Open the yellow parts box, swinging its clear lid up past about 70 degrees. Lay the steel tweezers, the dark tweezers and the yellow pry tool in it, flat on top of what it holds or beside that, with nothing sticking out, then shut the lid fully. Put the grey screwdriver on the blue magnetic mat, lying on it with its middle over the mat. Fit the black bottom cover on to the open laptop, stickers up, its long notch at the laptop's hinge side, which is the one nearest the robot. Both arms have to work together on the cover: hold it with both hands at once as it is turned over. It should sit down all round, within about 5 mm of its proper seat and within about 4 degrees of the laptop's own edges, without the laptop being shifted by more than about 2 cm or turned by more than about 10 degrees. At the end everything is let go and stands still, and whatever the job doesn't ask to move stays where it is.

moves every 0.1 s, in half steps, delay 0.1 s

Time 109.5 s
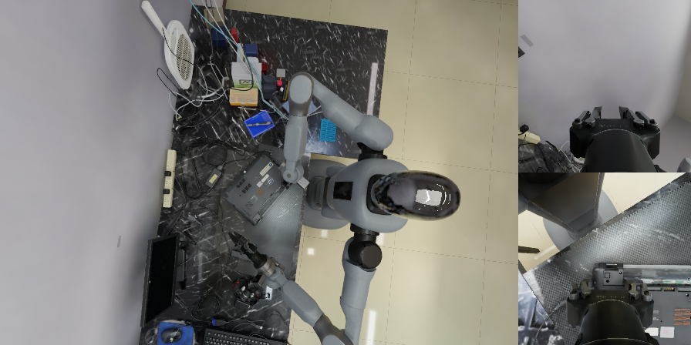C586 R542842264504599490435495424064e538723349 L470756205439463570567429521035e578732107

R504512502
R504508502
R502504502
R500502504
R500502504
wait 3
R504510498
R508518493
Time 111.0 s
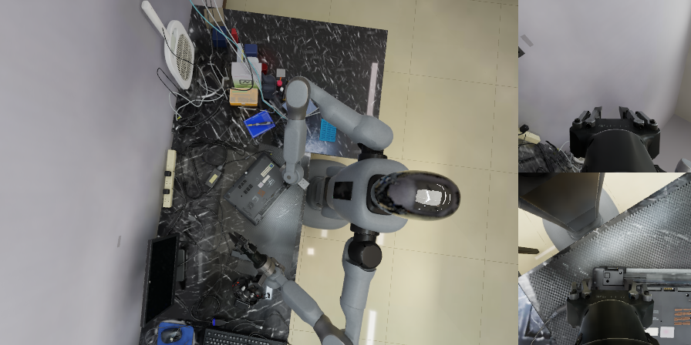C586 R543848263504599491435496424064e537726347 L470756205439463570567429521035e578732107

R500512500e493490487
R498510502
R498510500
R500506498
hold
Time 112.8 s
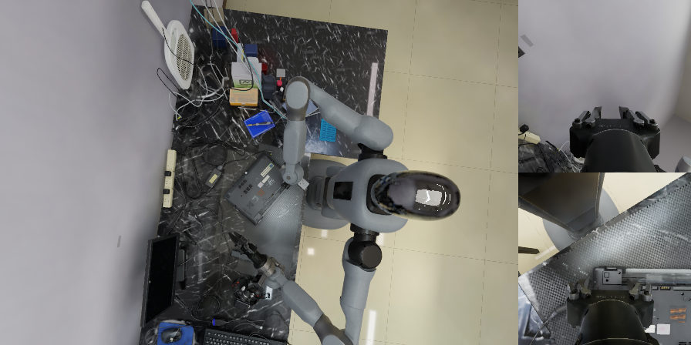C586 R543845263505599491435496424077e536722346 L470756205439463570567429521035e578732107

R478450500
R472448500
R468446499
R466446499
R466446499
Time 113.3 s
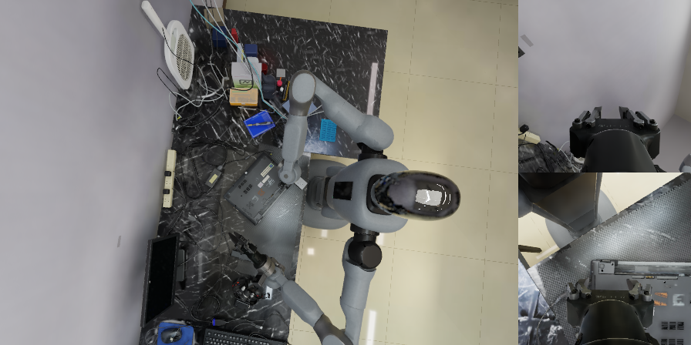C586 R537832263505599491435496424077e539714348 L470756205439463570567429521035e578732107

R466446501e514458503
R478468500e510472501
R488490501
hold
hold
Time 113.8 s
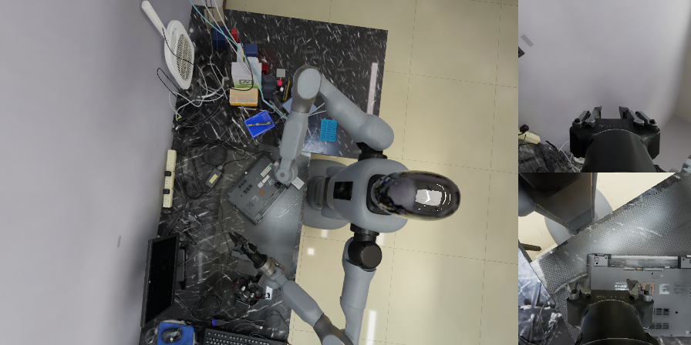C586 R533825263504599490435495424077e541709348 L470756205439463570567429521035e578732107

hold
hold
hold
hold
hold
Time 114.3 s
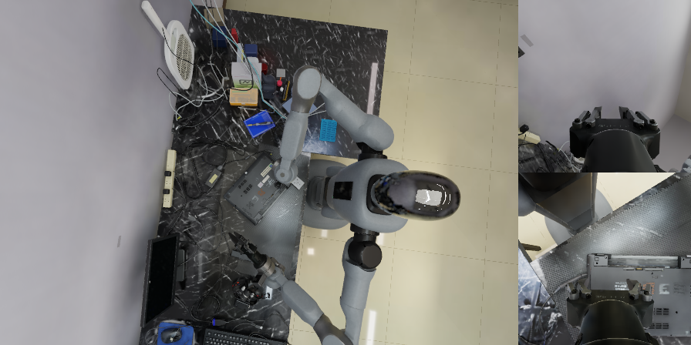C586 R533825263504599490435495424077e541709349 L470756205439463570567429521035e578732107

hold
hold
hold
hold
hold
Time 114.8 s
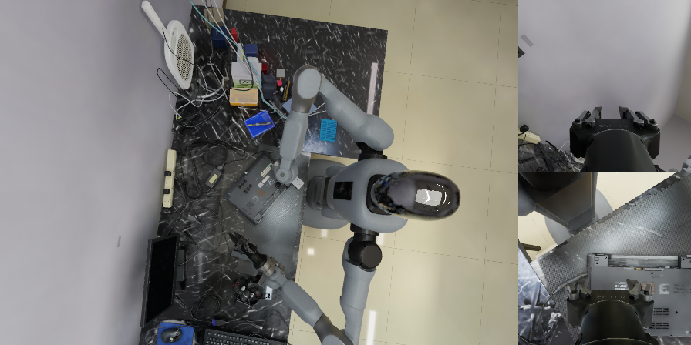C586 R533825263504599490435495424077e541709349 L470756205439463570567429521035e578732107

done
